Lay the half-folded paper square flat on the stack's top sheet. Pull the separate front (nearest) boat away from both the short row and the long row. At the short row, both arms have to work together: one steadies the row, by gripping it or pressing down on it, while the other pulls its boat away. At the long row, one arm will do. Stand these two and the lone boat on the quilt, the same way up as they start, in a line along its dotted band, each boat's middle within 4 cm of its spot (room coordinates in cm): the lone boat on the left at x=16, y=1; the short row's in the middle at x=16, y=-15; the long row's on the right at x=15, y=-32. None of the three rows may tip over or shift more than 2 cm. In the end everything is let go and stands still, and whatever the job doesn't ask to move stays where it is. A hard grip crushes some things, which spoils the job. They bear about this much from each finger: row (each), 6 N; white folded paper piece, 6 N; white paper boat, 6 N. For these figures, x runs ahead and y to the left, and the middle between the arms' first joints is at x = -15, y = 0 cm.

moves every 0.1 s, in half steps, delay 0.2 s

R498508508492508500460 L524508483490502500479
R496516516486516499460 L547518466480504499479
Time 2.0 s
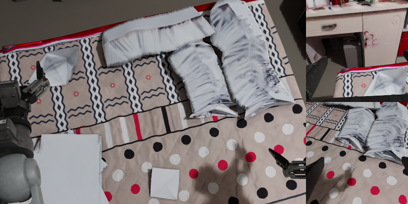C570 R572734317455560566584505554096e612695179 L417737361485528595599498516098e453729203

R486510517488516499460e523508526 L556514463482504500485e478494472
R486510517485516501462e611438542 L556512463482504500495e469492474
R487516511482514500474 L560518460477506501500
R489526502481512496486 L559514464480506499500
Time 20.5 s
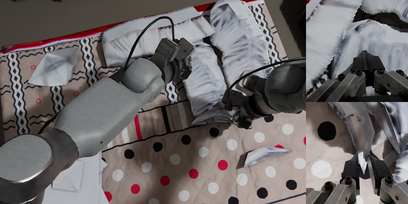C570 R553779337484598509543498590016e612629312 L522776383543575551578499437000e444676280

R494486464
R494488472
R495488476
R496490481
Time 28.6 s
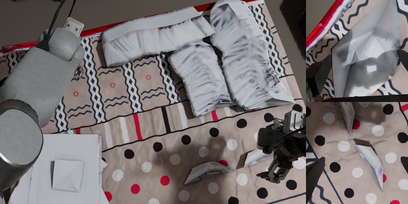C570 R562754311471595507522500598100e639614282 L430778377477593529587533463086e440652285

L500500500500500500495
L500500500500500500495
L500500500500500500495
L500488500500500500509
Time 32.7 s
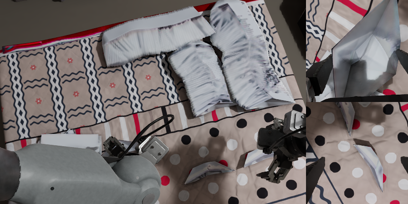C570 R562754311471595507522500598100e639614282 L480769310488592536569534436084e427637279

L541504448500508500500e503540505
L550508434498510500500e503554505
L537508455498506498500
L523530472
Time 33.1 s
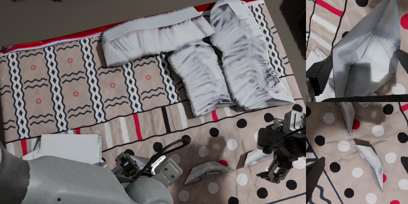C570 R562754311471595507522500598100e639614282 L487770300490593537565534432084e429642280

L519550482500502500500
L508542483e497556495
L501522494e482540488
L502508500500500498516
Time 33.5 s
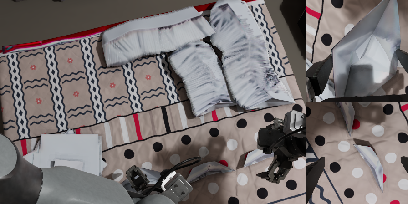C570 R562754311471595507522500598100e639614282 L491776296491593536563533430084e430650281

L502502500500500498516
L500502498498500500512
hold
hold
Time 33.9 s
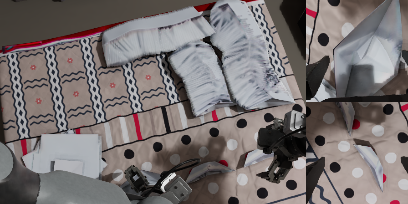C570 R562754311471595507522500598100e639614282 L491777296492593536564533430099e429653279

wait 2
L504478491
L506456483
L503428478
L496414472
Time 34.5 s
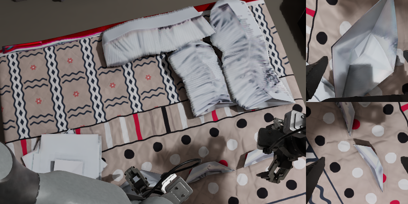C570 R562754311471595507522500598100e639614282 L492773294492593535564532430099e428650279

L481406477e462434477
L465406484
L475442494
L494480499
